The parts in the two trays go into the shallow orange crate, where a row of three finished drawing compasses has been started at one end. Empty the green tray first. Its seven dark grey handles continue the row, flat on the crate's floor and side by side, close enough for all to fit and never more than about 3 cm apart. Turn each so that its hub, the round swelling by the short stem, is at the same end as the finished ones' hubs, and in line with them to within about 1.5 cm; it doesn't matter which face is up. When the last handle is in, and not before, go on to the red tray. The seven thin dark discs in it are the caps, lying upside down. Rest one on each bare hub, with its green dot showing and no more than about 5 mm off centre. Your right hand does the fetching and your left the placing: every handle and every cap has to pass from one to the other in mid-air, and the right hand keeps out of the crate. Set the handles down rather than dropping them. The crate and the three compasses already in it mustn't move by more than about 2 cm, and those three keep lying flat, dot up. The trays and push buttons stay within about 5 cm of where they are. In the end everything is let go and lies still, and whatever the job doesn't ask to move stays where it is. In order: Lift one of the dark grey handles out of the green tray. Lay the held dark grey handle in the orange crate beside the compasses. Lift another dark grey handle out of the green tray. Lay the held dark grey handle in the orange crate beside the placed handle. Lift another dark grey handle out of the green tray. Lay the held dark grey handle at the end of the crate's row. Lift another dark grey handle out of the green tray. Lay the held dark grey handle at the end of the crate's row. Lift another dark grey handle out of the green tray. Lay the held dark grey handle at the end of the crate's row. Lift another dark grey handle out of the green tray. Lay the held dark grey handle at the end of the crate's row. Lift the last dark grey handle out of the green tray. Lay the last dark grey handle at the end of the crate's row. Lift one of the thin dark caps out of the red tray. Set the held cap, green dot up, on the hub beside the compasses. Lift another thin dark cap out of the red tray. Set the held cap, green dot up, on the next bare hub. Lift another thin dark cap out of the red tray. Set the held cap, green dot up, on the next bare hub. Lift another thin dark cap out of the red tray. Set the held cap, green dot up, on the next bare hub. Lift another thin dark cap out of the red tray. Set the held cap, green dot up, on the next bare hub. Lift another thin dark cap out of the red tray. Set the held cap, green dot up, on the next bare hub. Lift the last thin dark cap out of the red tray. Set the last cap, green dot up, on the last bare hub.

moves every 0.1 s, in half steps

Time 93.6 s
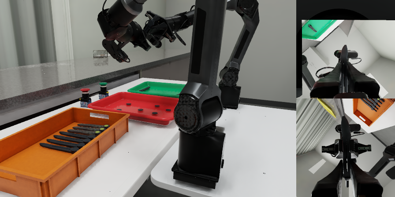C515 R502493453441512420564566462012 L498501459531521593435434537012

R499498503
R499498503500502500490
R499498503
R499498503500502500504
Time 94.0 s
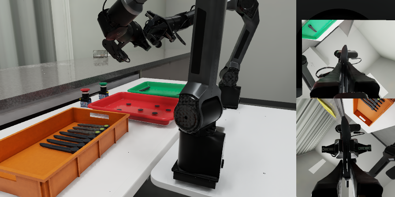C515 R502493453441512420564567462012 L498501459531521593435433537012

hold
R498498501500502500490
R498500501
R496500502500502500504
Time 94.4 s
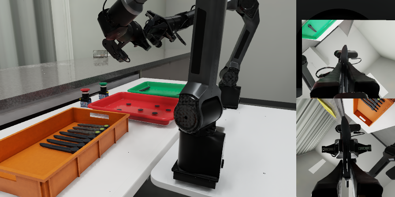C515 R502493453441512420564567462012 L498501459531521593435433537012

R496500502
R498500501500500500517
R498500501500500500516
R500500500498500501510
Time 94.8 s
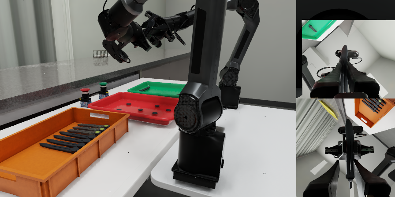C515 R501493455438512422563566460027 L498501459531521593435434537012

R506498493
R508500492
R508500492
R512504501503498497500 L489506490496500506490
R516508512507500490500 L480516478494498511490
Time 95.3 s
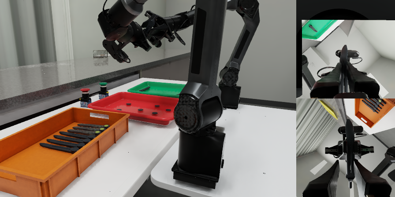C515 R501493455438513422564566460027 L498502459531522593436433537012

R523520527512504484500 L465532461487498521490
R526528539516508478500 L455544448482498528490
R520526526514506483500 L464534459485498522490
R522536530515508480500 L464540459484498522490
